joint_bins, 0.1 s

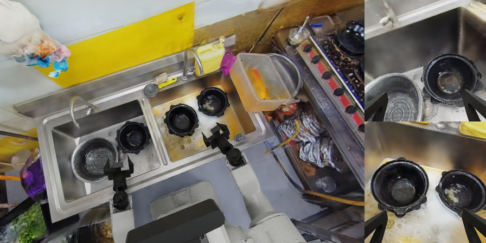R joints 33 -14 -7 129 -4 -34 11, 420 -272 306, 86 13 -49, 21 -97 11, 89. L joints -31 13 -3 -127 -6 27 2, 440 217 300, 92 -8 -39, -19 -95 -25, 90. Camera 213 -40 1312, 28 -10 -95, -35 -94 0

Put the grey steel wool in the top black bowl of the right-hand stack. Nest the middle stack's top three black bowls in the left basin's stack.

131 114 122 131 127 124 140 253 132 139 120 128 117 132 132 253
